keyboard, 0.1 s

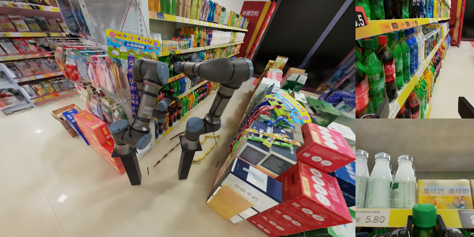R -38 230 1154, -74 -41 53, 59 0 81, 33. L 2 574 1042, 28 21 94, 96 0 -28, 88. Camera 1346, 6 63 77, 100 -9 0

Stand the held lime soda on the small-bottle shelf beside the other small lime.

R> a2 f1 w1 i1 j1 x33
